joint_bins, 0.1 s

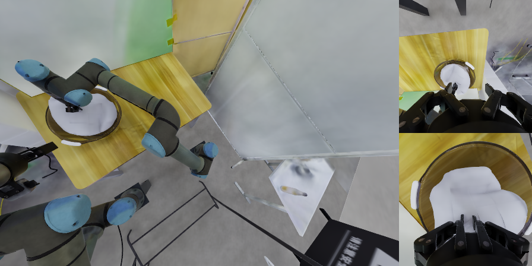R joints 121 -41 41 -97 -89 -28, 644 255 916, 8 8 -99, -87 50 -3, 24. L joints 72 -127 112 -103 -83 -15, 369 359 1148, 48 -2 -88, 2 100 -1, 88. Camera 85 22 1710, 7 -38 -92, -53 -80 29

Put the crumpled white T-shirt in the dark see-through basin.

128 129 132 123 128 128 1 128 128 128 128 128 128 255
